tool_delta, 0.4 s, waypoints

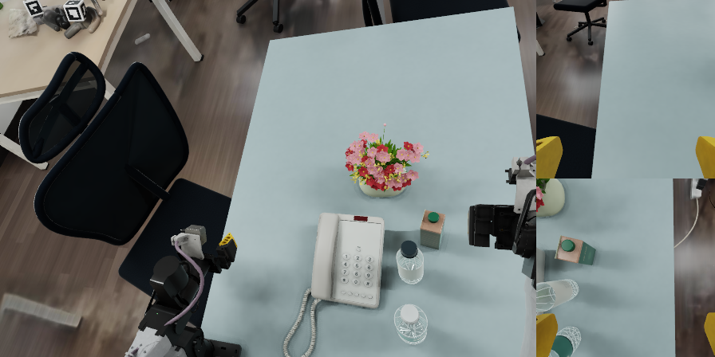R 190 656 234, 7 88 47, 98 2 -18, 94. L -436 831 358, 22 34 92, 97 2 -24, 84. Camera 974, -28 82 49, 95 33 0

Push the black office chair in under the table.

R500500500500500500500 L491342475522491493501
